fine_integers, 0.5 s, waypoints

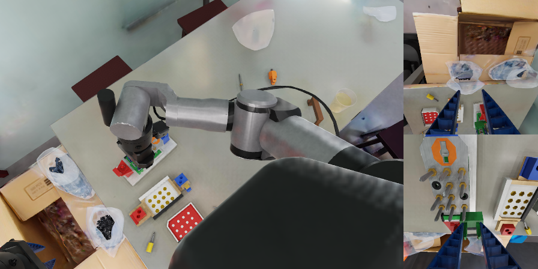R 426 22 107, -3 25 -97, -100 -9 0, 26. L 350 311 190, 15 -5 -99, 99 9 14, 35. Camera 142 -1 886, 28 -23 -93, -64 -76 0
42590,2245,10683,-21881,19921,2811,2554,35018,31126,19046,20227,22145,990,3467

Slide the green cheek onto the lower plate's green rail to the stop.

43521,2030,10681,-21774,20021,2875,1340,35017,31185,19013,20232,22146,980,3430
